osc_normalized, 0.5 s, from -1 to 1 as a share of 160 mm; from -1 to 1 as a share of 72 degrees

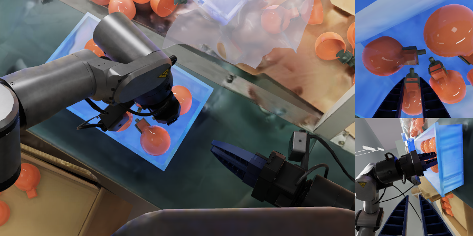R 294 -68 170, 55 82 -13, -25 1 -97, 19. L 414 33 39, -1 -11 -99, 81 58 -8, 26. Camera 122 5 930, 29 -1 -96, -2 -100 0

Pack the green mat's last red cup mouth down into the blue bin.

[0.000, 0.000, 0.000, 0.000, 0.000, 0.000, 0.62, 0.005, 0.009, -0.023, -0.003, -0.003, 0.002, 0.20]
